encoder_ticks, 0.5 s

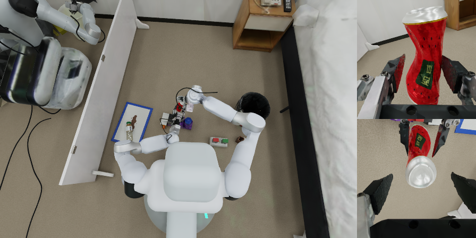R joints 15 64 -53 87 -34 20 -66, 565 13 340, 30 22 -93, 9 96 26, 83. L joints 27 -61 55 -85 -32 -11 -58, 564 33 268, 98 -16 -9, -18 -95 -24, 53. Camera 29 30 1491, 32 1 -95, 5 -100 0
2219,2773,1441,3038,1659,2274,1298,83,2354,1352,2674,1079,1681,1928,1387,53

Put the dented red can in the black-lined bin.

2198,2798,1424,2992,1624,2280,1334,43,2354,1352,2674,1079,1681,1928,1387,12
